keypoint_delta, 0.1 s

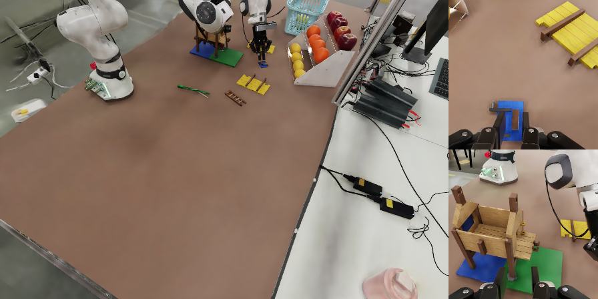R 13 627 1150, 14 60 79, 99 -2 -16, 30. L 270 820 1237, 20 82 -54, -94 0 -34, 23. Camera 862, 5 82 58, 100 -6 0

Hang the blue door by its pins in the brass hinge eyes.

R499501501499501500499502500 L502515492497501501505500503
